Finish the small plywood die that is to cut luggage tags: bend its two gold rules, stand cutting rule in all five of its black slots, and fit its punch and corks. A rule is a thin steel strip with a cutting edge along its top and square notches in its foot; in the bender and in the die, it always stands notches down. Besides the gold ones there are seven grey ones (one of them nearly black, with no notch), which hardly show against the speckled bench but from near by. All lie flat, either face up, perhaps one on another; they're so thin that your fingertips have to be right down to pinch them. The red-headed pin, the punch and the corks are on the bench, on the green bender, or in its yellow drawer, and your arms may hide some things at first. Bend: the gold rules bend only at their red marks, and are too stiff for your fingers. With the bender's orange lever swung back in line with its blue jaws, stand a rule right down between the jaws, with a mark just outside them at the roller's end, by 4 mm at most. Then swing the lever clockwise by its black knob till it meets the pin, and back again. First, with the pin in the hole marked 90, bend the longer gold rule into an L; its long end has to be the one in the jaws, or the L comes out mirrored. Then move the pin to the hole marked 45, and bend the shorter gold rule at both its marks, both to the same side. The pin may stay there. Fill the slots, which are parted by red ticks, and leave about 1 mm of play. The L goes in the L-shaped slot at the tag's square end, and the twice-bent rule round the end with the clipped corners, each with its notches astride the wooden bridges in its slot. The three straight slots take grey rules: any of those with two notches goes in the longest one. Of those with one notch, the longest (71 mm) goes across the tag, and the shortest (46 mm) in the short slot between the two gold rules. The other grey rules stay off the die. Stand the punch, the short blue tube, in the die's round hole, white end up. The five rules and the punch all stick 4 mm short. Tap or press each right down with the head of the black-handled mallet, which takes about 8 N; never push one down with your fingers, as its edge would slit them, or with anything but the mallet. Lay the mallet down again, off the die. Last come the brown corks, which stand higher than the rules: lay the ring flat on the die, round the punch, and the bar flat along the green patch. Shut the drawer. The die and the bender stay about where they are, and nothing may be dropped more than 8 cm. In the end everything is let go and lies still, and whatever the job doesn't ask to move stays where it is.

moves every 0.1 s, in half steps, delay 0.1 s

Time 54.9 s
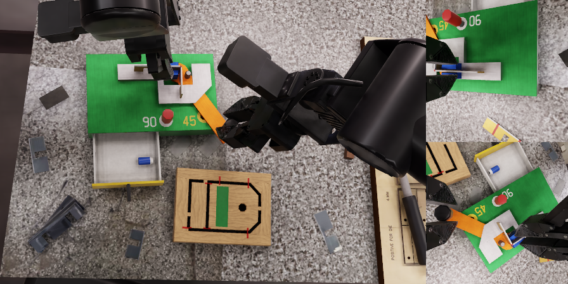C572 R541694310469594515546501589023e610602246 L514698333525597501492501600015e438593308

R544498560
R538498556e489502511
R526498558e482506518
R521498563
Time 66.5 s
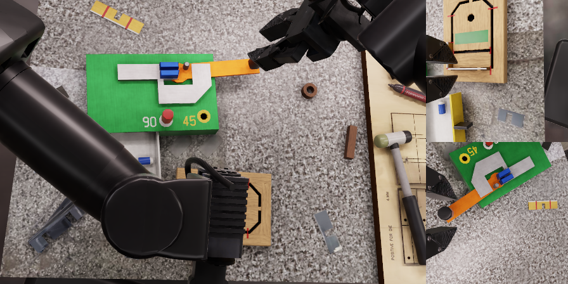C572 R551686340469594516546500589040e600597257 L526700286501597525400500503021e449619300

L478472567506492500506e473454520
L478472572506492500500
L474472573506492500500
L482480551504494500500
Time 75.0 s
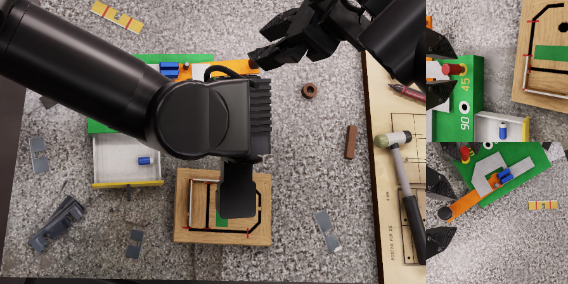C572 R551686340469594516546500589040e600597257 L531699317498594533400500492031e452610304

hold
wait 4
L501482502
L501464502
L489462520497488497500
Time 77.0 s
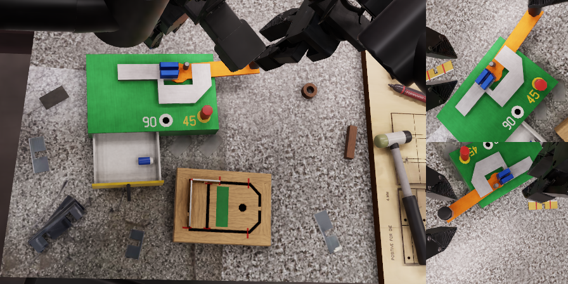C572 R551686340469594516546500589040e600597257 L511690345495599511430504428031e438609304

L461542548489464494500
L475532530493476494500e505526491
L481532521494482496500
L482538520494482496500
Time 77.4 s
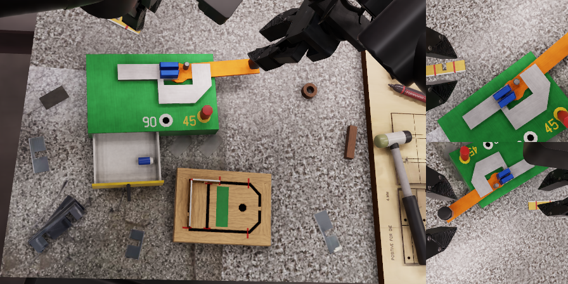C572 R551686340469594516546500589040e600597257 L504696354498600504447503415031e439613303

L482538520495482498500
L487530516495486498500
L494520511497492497500
L496518506
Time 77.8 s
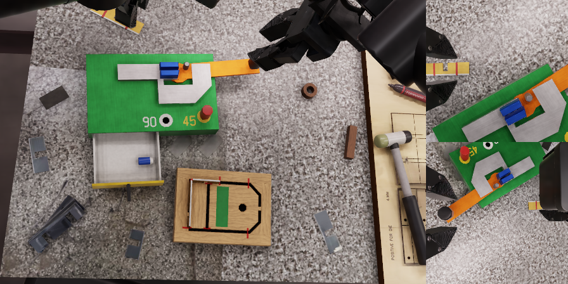C572 R551686340469594516546500589040e600597257 L501703358499600501457501410031e441616302

L500518500
L501518497
L501514497497498499500
L502514499
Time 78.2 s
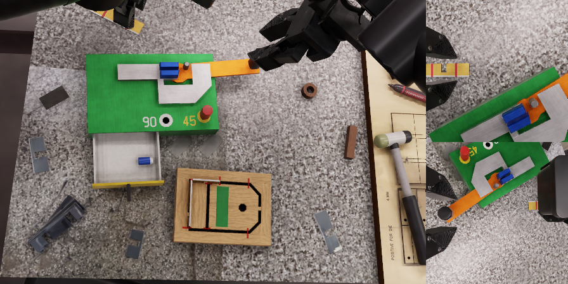C572 R551686340469594516546500589040e600597257 L500706359500600501458500409031e442617301

L503514501
L502514499
L501510497
L501504497
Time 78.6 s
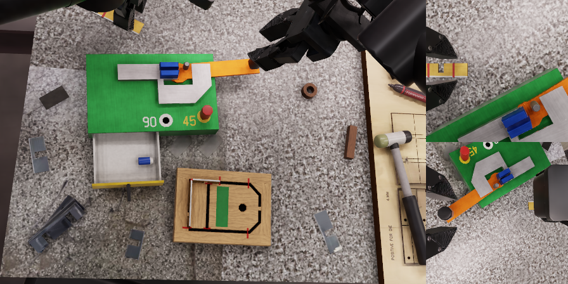C572 R551686340469594516546500589040e600597257 L500709359500600500459500409031e443618301

hold
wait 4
L502508499
L502516499
L501520497
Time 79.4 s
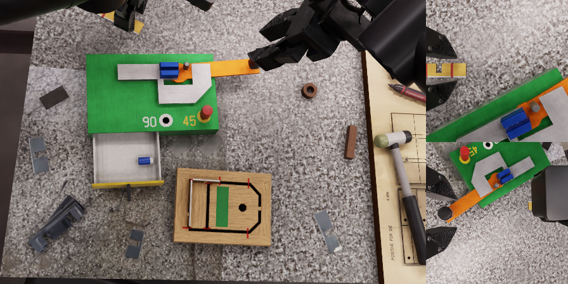C572 R551686340469594516546500589040e600597257 L500710359500600500458500409031e444618301

L498516496
L498514496
L499510498
L498512496
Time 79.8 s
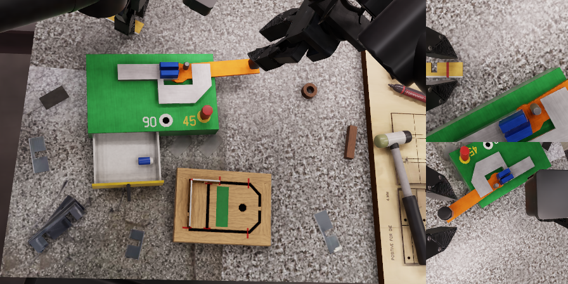C572 R551686340469594516546500589040e600597257 L501713359500600500459500409031e445620300

L498512496
L497512497
L497506499
hold
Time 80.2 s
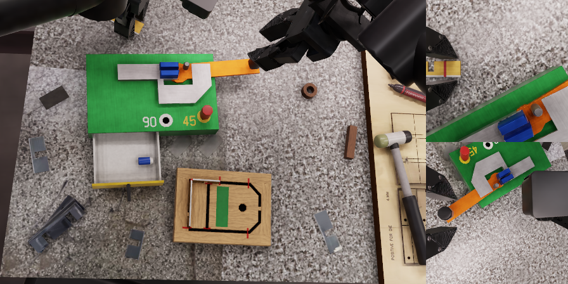C572 R551686340469594516546500589040e600597257 L500714359500600500458500409031e445620300

L497502499500498500481
L497502499500498500481
L498502496500500500486
L497504497498500501490
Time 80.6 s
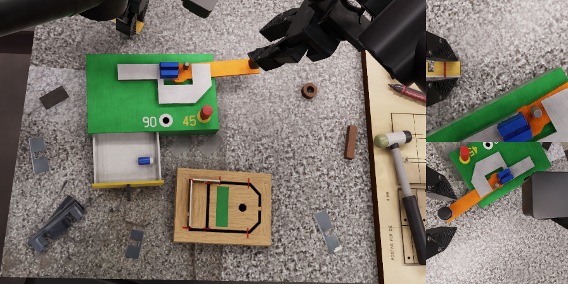C572 R551686340469594516546500589040e600597257 L501714359501600500459501409023e445620300

L497504497498500501490
L496504500500498500490
L495504498
L497504497
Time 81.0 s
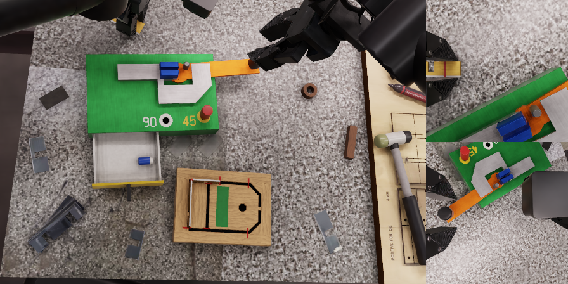C572 R551686340469594516546500589040e600597257 L501714359501600500459501409023e445620300

L497504497
L495504498
L495504498
L497504497
L497504497
L497504497
L495504498
L495504498
L497502497
L497502497
L497504497
L495486498
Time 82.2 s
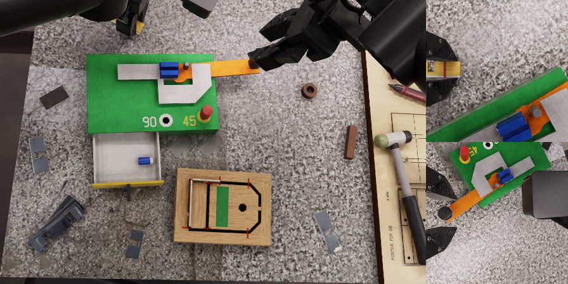C572 R551686340469594516546500589040e601597257 L501714359501600500459501409023e445620300

L495470498
R482498482511492500474 L501450487494496500490
R463498463520484501474 L505436476488490498490
R462500460516482502481 L509442479490490497490
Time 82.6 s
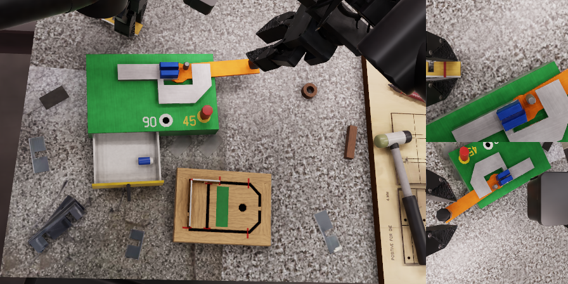C572 R549686338469593520543495590027e603598255 L500708355500600496461496408023e442618301

R462498461514484503493 L508444477488490498490
R461498462518484501500 L509440468486488497490
R461500458518482501500 L511436469488488496490
R456500451519480503500 L510444461484484498490
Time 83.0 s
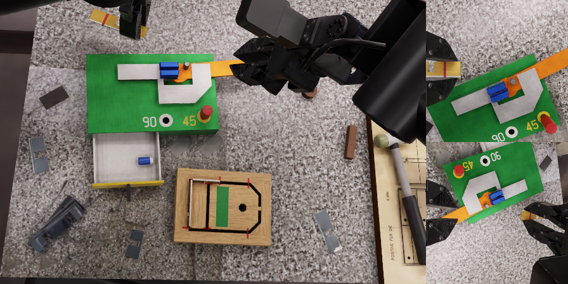C572 R542685331465590528532484593014e609599249 L502697348503599486469487406023e440615302

R450498447522478502500 L513452452478482498490
R463502457515484500500 L510468468484488498490
R460502456514484503500e515518472 L512482465485488500490
R455498454520480502500e517522467 L513488447478482500490
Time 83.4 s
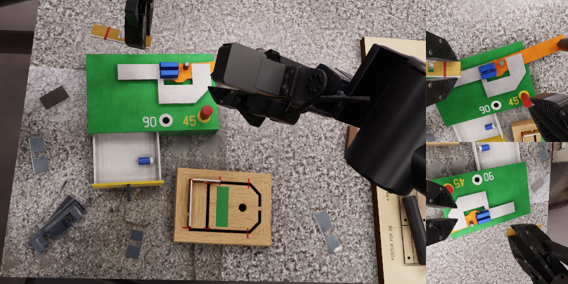C572 R533684323461585535520471593014e613601243 L504690340505596473480474405023e440613303

R460500456514484503500 L514490460483488501490
R460500456516484502500 L513496458483488501490
R455498454522480502500 L513498447477482501490e510490504
R461504453514484503500 L510498457481488501490e507486506
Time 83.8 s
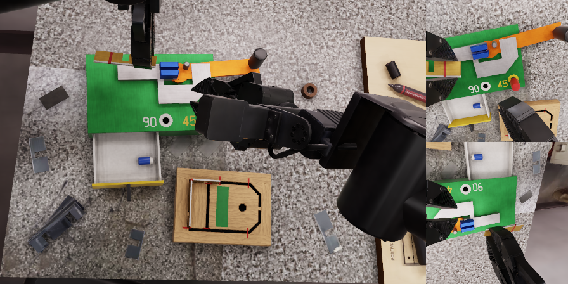C572 R525683315455579542509457590014e616604238 L506688329509591459490460409023e442614303

R463504457514484503500 L506498467484490504490
R455498454520480502500 L511500454478484505490
R462502455513484501500 L509504459482488503490
R463502457513484501500 L510508457482488503490
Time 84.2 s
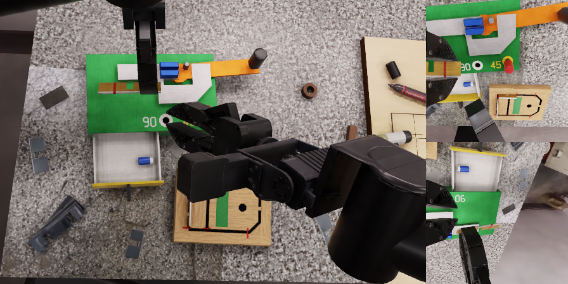C572 R517683307448572546499446584014e617605235 L508689320511585448500448415023e444613303

R455498454522480502500 L513510447476484505490e517500499
R462502455514484503500 L510510457481490506490e516494502
R466506460510488503500 L505508470485492506490
R466502471515488500500 L509508464483488505490
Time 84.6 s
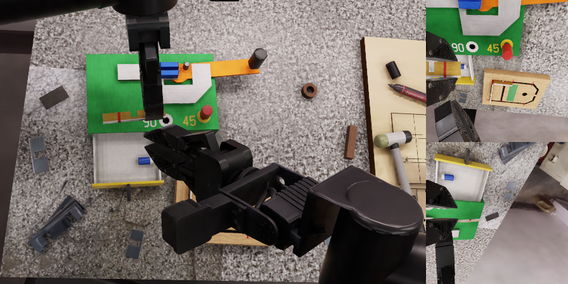C572 R509682300442566549491436576014e618607234 L510691311513577437509436423023e447614303

R463506463512486502500 L509512459483488505490
R474504474507490501500e496516495 L506506474488494503490
R479508491e492520501 L504502488e507486506
R481512501 Le503480507
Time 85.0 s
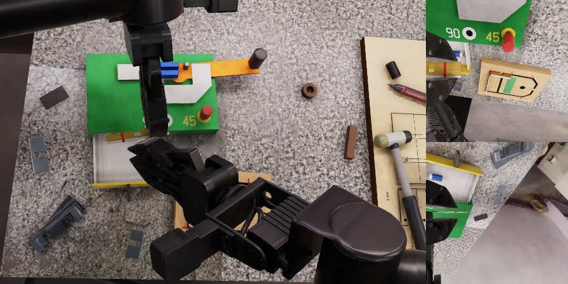C572 R504683295439562549486430570014e617609234 L511692304516570431515429431023e449616302

R482512508 L497496510
R486510508 L499496507
R488508507502498499500 L500498504
R490506506
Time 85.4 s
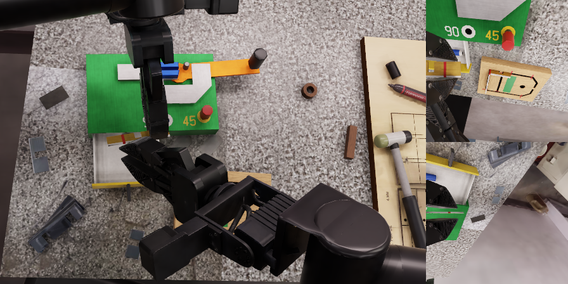C572 R501685296438562549485430570014e614612236 L511692304515571431515429431023e450614303

R487508505
R486508503
R491506504 Le500484506
R494502502 Le500484506
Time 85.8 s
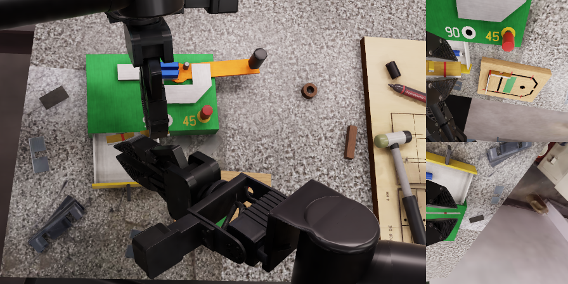C572 R500687297438562549485430569014e613613238 L512692304516570431515429431023e450614303

R496500502 L497500508
hold
hold
hold
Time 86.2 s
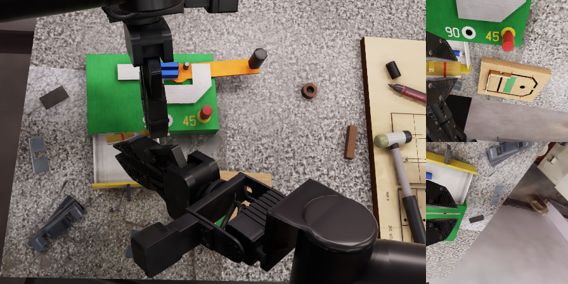C572 R499687297438562549485430569014e612613238 L511692305515571431515429431023e450612304

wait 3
R500506506
R500510511
R498512512
R498506505
R498506505
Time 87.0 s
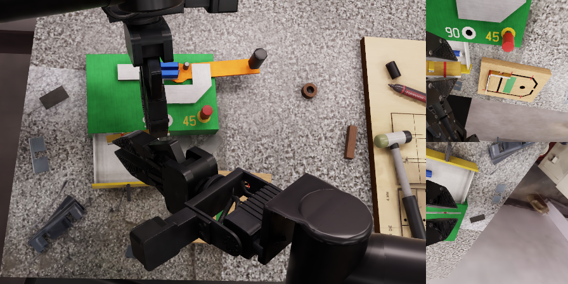C572 R499689299438562549485430569014e611614239 L511692305515571431515429431023e450612304

R499508507
R499512509501500502500
R499510507
R500506504500500500486
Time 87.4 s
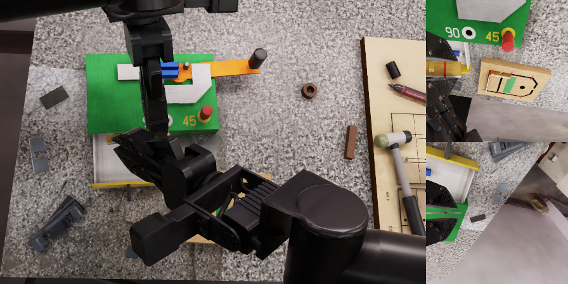C572 R499690300438561549485429569014e611615239 L511692305515571431515429431023e450612304

R498500501502500499486
R500500500502500499492
hold
hold
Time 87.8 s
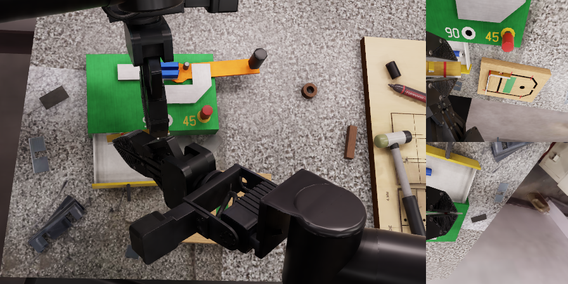C572 R499691301438561550485429569002e610615240 L511692305515571431515429431023e450612304

hold
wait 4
L500500500500500500514
L500500500500500500511
L500500500500500500509
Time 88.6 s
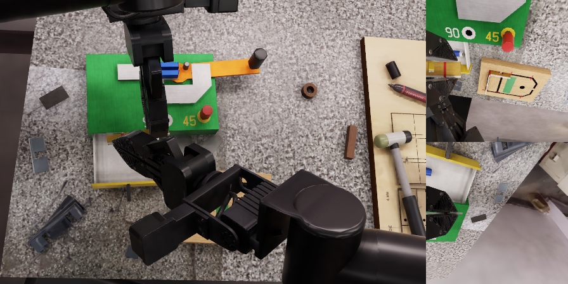C572 R499691301438561550485429569002e610615240 L511692305515571431515429431028e450612304

hold
hold
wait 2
L499496503
L498494505
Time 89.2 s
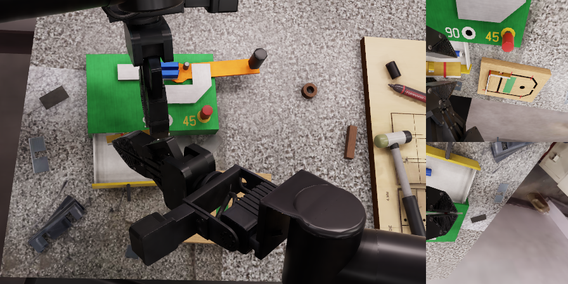C572 R499691301438561550485429569002e610615240 L511692305515571431515429431033e450612304

L495480524
L492464538
L489458548
L489458548
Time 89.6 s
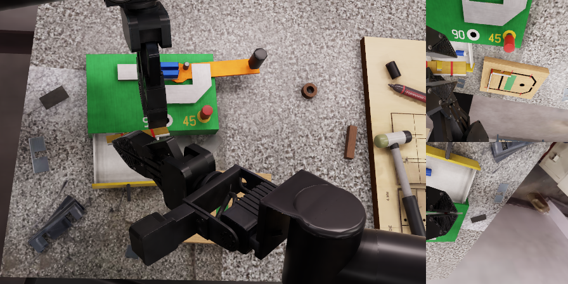C572 R499691301438561550485429569002e610615240 L510687309516570430515428432033e450609305

L473476529519502503500
L456492509533506506500e434466508
L444494499533508506500e417472504
L434496508535506507500
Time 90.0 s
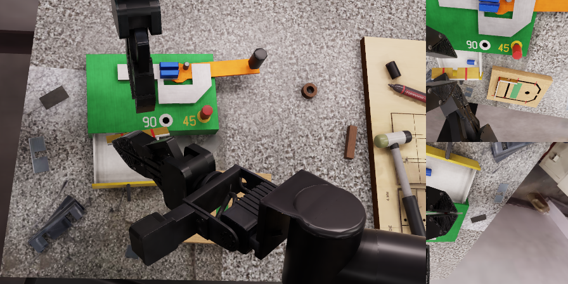C572 R499691301438561550485429569002e610615240 L504684313512580441515440422033e443604306

L430498509535506505500
L428500508533504506500
L450502505521502504500
L452502500520502502500
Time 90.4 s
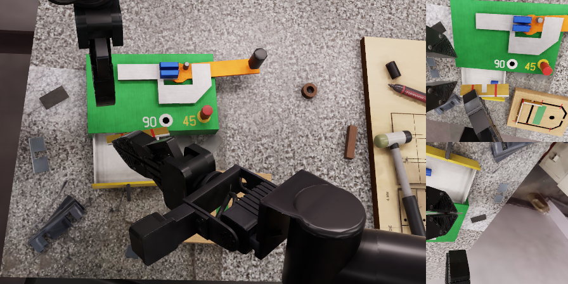C572 R499691301438561550485429569002e610615240 L490684315505592461515461409033e428602304

L438504502526500505500e437472485
L438500502523500503500
R504498516488502498498 L438496502523498503500
R508498531478504498498 L434500486523496503500
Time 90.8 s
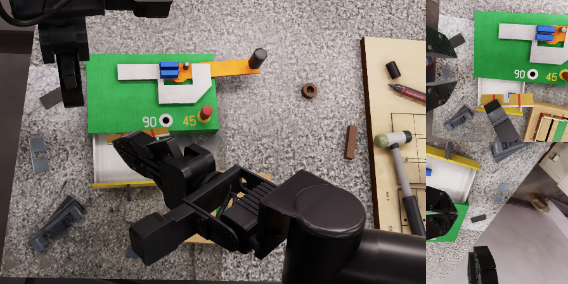C572 R499691300438562548485431571002e610615240 L479685315503597477516477404033e417599301

R511490547481504497498 L429500486524496505500
R511492547481504497498 L431500481521494504500
R510492546479504496498 L432500476520494502500
R512492549479504496498 L428504473520492501500
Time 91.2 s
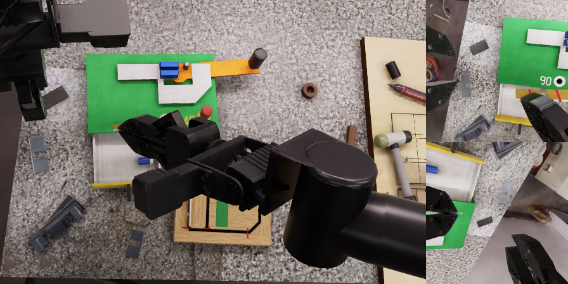C572 R501692307441571538486444582002e608612244 L466685311500600493519493402033e405596295

R512490556474504495498 L457504481511496500500
R517492562470506495498 L484502492e483476490
R518488570470508495498e460494540 Le496472502
R517490569469508493498 L498494505
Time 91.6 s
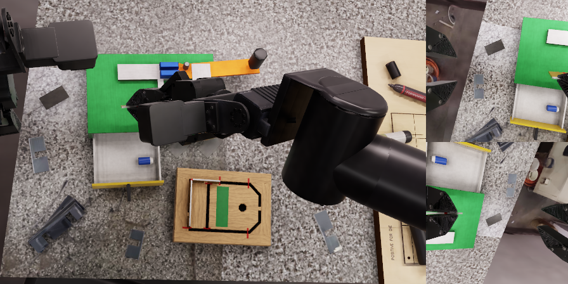C572 R504691316445580523487464592002e602609251 L459686308500600499521499402033e397594289

R514492566468508496498 L500496506
R513492562470506495498 L501498502
R510494546481504497498
R506496536486504497498 Le501478502
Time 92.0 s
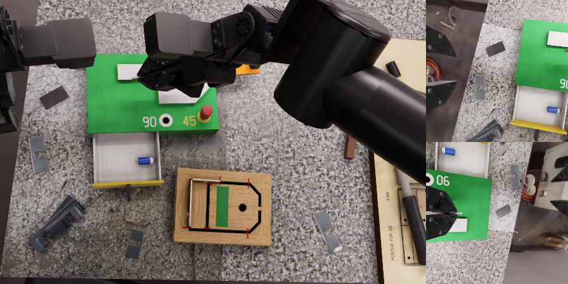C572 R507690327448585506490487599002e592608260 L459686308500600500521500402033e397592289

R510502530483504496498 Le501474502
R507500534486504497498 L499496507
R504500526491504499498 L504496505
R503506514 L503498501
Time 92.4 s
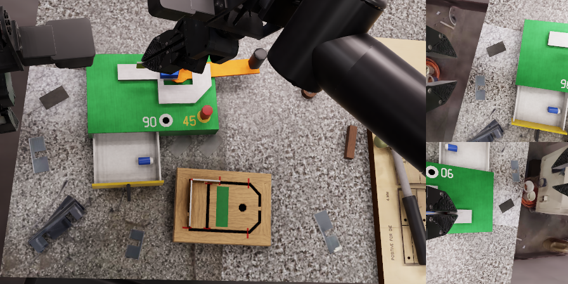C572 R509690332450586498492498600002e584608264 L458686308500600500521500402033e397589289

R500512504
R500516500497500499498 Le501482502
R500516500 Le502478504
R501516502 L502496504
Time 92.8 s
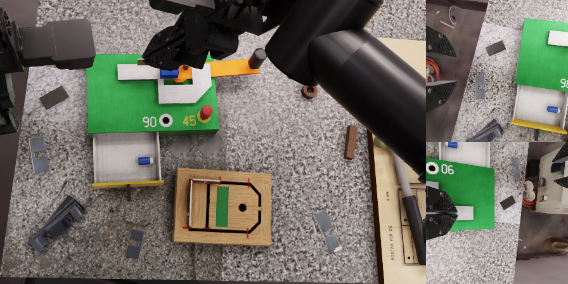C572 R509692334450586497493499600002e582608265 L458686308500600499521500402033e397588290

R500516500 L504496505
R501512497 L503500501
R501506497e497512497 L503500501
Re497512497 Le501490502
